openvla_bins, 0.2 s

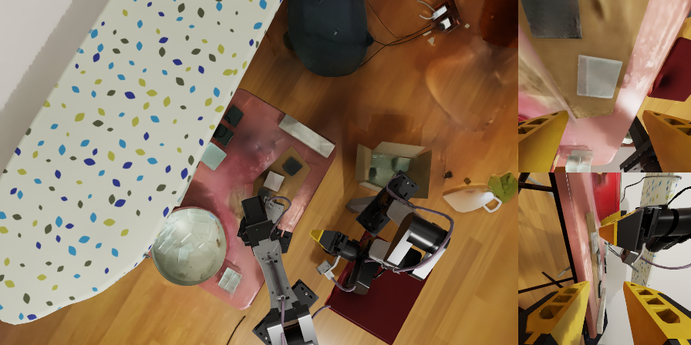R 163 182 1246, -90 -42 11, -4 -17 -98, 42. L 20 183 1254, 8 13 99, 95 30 -11, 94. Camera 1304, 1 -10 -99

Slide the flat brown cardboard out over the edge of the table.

128 128 134 128 128 127 113 128 128 128 128 129 128 254
